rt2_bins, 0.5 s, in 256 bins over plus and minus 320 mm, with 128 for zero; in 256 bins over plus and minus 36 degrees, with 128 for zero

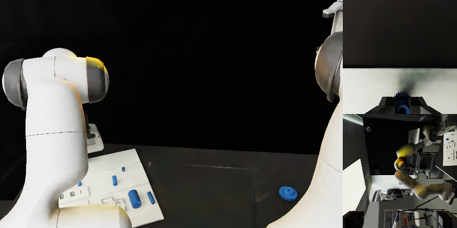R 401 -310 615, -40 91 -10, 4 -10 -99, 78. L 576 425 37, 1 0 -100, 37 -93 0, 14. Camera -387 31 880, 84 3 -54, 4 -100 0

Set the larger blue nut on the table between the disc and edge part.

0 128 128 128 128 128 128 0 128 128 133 128 128 128 238
